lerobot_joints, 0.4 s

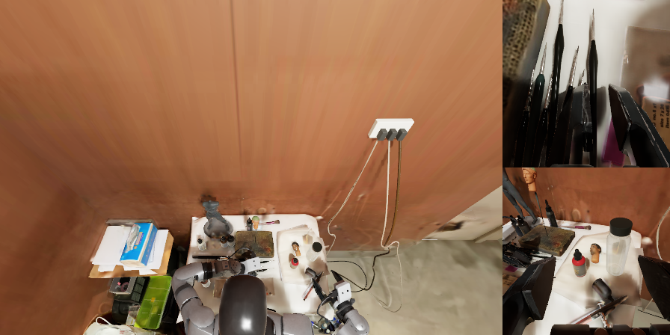R joints 15 -15 -70 -38 23 47 79, 171 -280 184, 90 37 -25, 37 -93 -6, 80. L joints -67 47 -82 -13 -59 35 -4, 233 -25 16, 12 -63 -77, -98 -20 1, 18. Camera -54 -10 1087, 65 1 -76, 1 -100 0
{"right_j1.pos": 14.6, "right_j2.pos": -14.8, "right_j3.pos": -69.9, "right_j4.pos": -38.1, "right_j5.pos": 22.6, "right_j6.pos": 46.7, "right_j7.pos": 79.4, "right_grip.pos": 100, "left_j1.pos": -66.8, "left_j2.pos": 47.4, "left_j3.pos": -81.9, "left_j4.pos": -12.9, "left_j5.pos": -59.0, "left_j6.pos": 35.4, "left_j7.pos": -4.1, "left_grip.pos": 22}

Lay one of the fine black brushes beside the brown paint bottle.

{"right_j1.pos": 14.6, "right_j2.pos": -14.8, "right_j3.pos": -69.9, "right_j4.pos": -38.1, "right_j5.pos": 22.6, "right_j6.pos": 46.7, "right_j7.pos": 79.4, "right_grip.pos": 100, "left_j1.pos": -65.9, "left_j2.pos": 46.9, "left_j3.pos": -82.5, "left_j4.pos": -12.5, "left_j5.pos": -58.2, "left_j6.pos": 34.7, "left_j7.pos": -4.3, "left_grip.pos": 23}
